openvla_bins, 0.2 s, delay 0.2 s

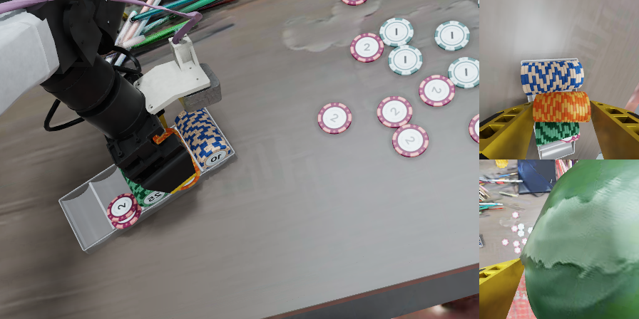R 363 -207 406, 11 -12 99, 96 -25 -14, 94. L -78 -8 727, 47 44 76, 42 65 -63, 70. Camera 688, -21 -35 -91

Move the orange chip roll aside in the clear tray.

128 128 128 128 128 128 255 124 126 113 125 127 129 138
